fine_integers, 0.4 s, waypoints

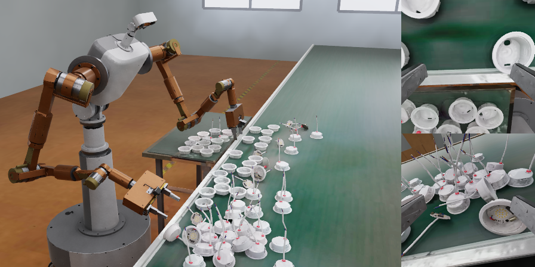R 427 -460 109, 93 0 -37, -11 -96 -27, 84. L 443 384 94, 18 0 -98, -4 -100 -1, 84. Camera 991 -1671 874, -33 88 -34, 94 35 0
42697,-45955,10851,-24462,3613,-16555,8400,44256,38394,9415,-31249,617,-2910,8367

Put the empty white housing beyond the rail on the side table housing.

42703,-45966,10859,-24464,3607,-16559,8385,45535,31406,8108,-31388,1492,-1652,8367
